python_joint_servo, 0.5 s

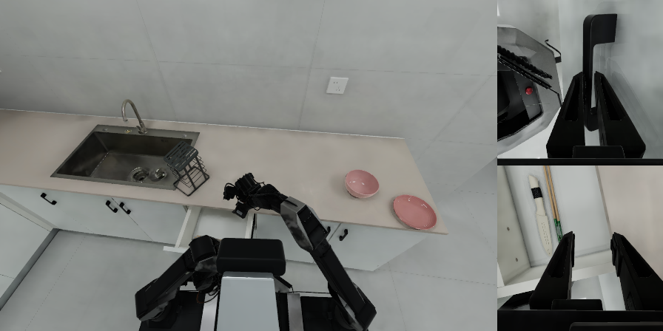R joints 47 141 -117 35 14 -23, 359 79 71, 20 54 -82, 95 -32 1, 29. L joints -66 139 -12 -39 34 -151, 160 204 -124, 49 21 -85, 87 -8 48, 8. Camera -97 -12 903, 64 4 -76, 4 -100 -2
right.servo_j([0.818, 2.466, -2.048, 0.611, 0.246, -0.399])
right.gripper.move(0.029)
left.servo_j([-1.157, 2.418, -0.215, -0.682, 0.593, -2.641])
left.gripper.move(0.008)

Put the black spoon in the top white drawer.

right.servo_j([0.592, 2.505, -2.291, 0.939, 0.197, -0.403])
right.gripper.move(0.030)
left.gripper.move(0.000)
